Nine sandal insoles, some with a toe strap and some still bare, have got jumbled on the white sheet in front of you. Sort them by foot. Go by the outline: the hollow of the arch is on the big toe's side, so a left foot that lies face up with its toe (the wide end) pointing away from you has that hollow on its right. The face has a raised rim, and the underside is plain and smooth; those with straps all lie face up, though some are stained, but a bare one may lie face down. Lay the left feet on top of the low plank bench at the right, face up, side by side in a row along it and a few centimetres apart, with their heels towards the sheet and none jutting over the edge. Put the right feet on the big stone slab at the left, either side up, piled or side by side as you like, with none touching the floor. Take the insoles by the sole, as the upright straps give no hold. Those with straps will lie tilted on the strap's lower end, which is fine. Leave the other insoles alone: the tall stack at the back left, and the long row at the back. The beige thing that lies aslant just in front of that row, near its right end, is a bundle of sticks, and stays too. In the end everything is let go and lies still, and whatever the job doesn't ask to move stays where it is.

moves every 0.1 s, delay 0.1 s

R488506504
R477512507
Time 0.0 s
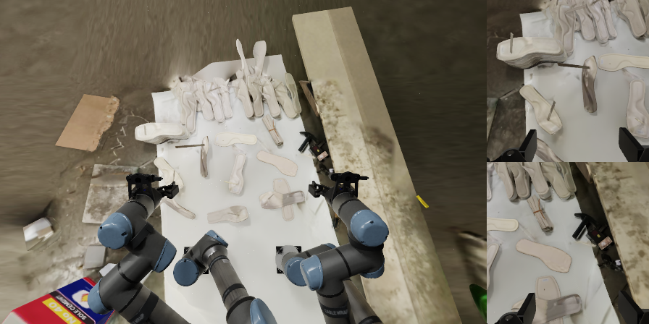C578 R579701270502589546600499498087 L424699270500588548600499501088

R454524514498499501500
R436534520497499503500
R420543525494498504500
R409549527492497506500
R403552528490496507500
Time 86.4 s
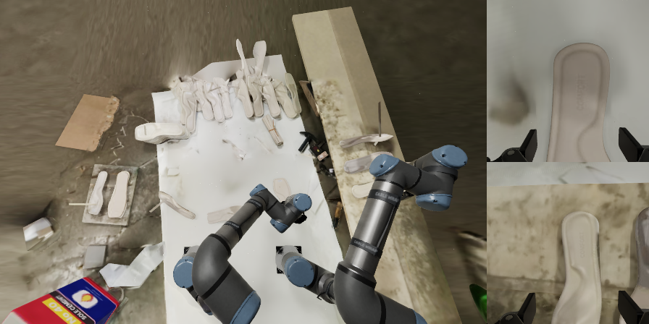C578 R656726267502598482482518597087 L563801251500600500402500480087

L499512500
L500507500
L500504500
L500502501
hold
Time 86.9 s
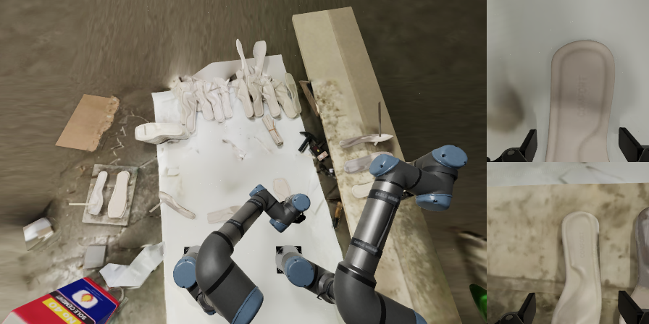C578 R656726267502598482482518597087 L563804251500600500402500480087

hold
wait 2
L500500501500500500460
L500500501500500500460
L500500501500500500460
hold
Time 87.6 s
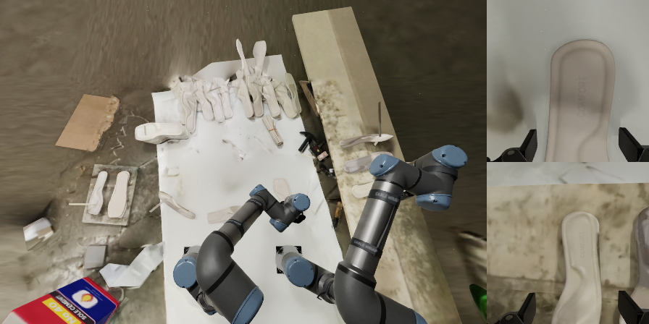C578 R656726267502598482482518597087 L563804251500600500402500480078

L500500501500500500460
L500500501500500500460
L500487501500500500460
L499474500500500500460
L499463500
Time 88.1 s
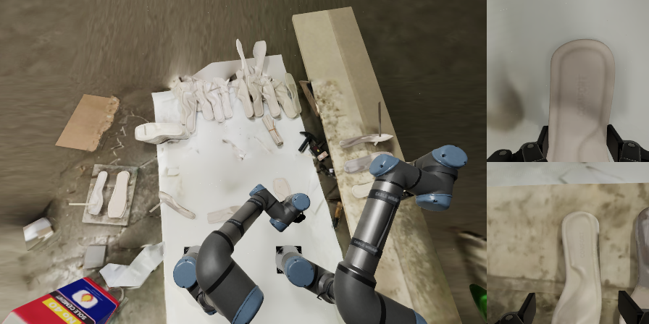C578 R656726267502598482482518597087 L563803251500600500402500480064

L500454500
L500457500
L500462499
L500473499
L500482499
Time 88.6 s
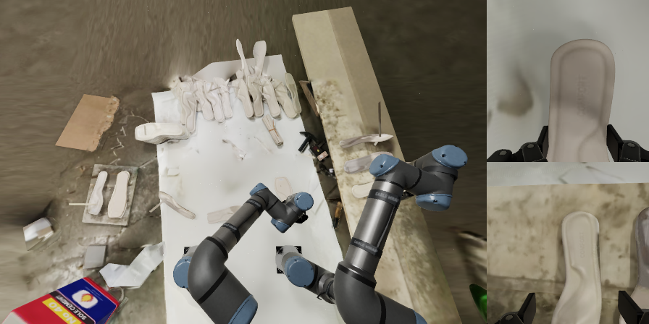C578 R656726267502598482482518597087 L563791252500600500402500480064

L500489499
L500494499
L500497499
hold
hold
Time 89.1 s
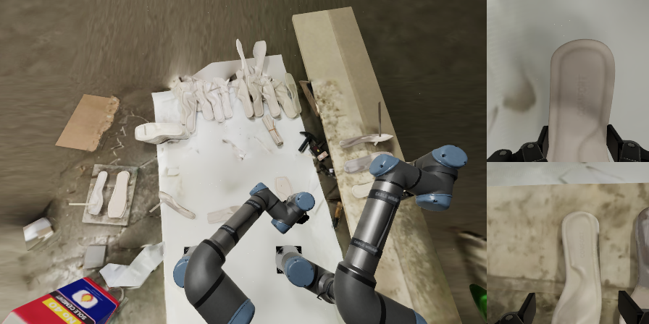C578 R656726267502598482482518597087 L563788251500600500402500480064

hold
hold
hold
hold
hold
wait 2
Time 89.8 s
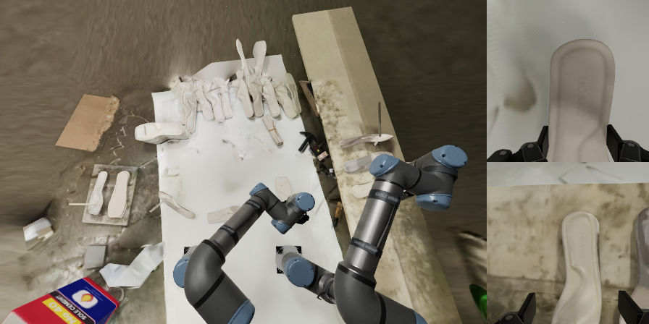C578 R656726267502598482482518597087 L563788251500600500402500480064

L500486500
L499470500
L493442500
L489416501
L474402501500501500490
L460394501500502500490
L439401500500503500490
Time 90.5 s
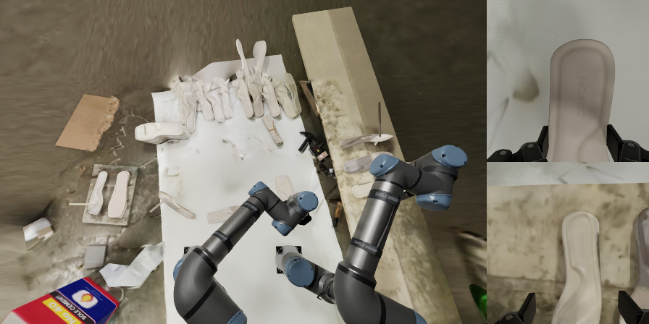C578 R656726267502598482482518597087 L558766252500600500402500481064

L422410499500504500490
L405430498500504500490
L393448497500505500490
L385470497500505500490
L380486496500505500490
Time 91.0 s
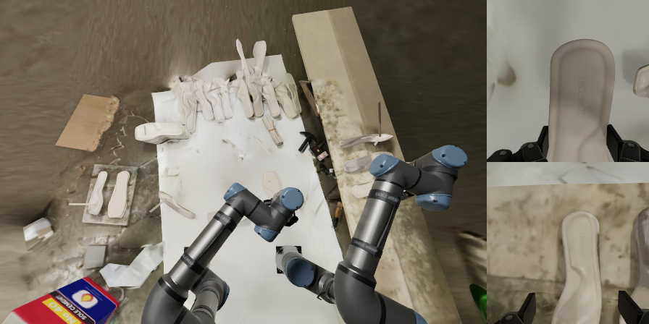C578 R656726267502598482482518597087 L533746253500600500401500485064

L378498496500505500490
L377507496500505500490
L377511496500505500490
L377514495500505500490
L377515495500504500490
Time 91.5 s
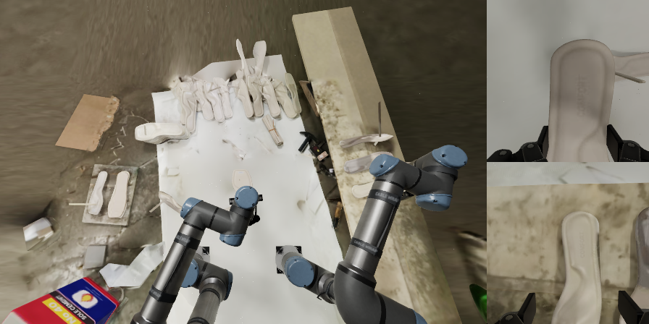C578 R656726267502598482482518597087 L493747254500600500400500491064

L377515495500504500490
L377515495500504500490
L377515495500505500490
L377515495500505500490
L377516495500505500490
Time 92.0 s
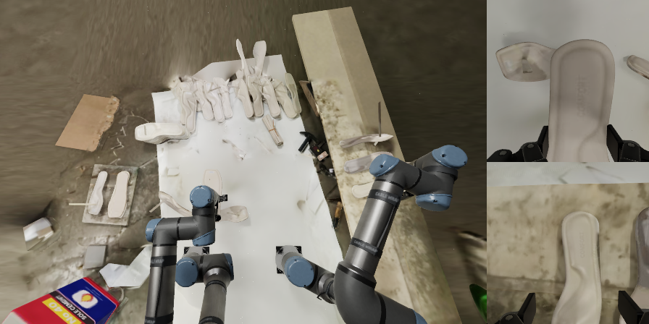C578 R656726267502598482482518597087 L459752255500600500400500495064

L377516495500505500490
L376515495500505500490
L376515495500505500490
L376515495500505500490
L376515495500504500490
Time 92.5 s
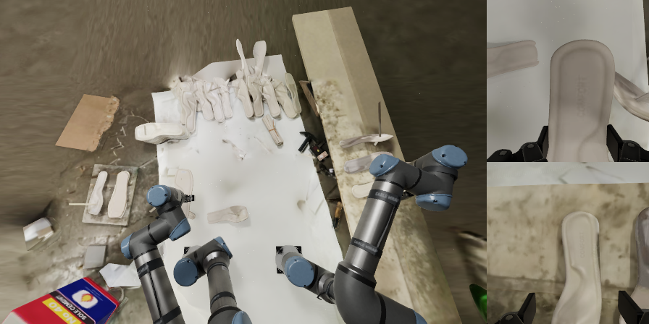C578 R656726267502598482482518597087 L422756256500600499400500500064

L375515495500504500490
L374514496500504501490
L374514496500505501490
L374516496500505501490
L375517496500505500490
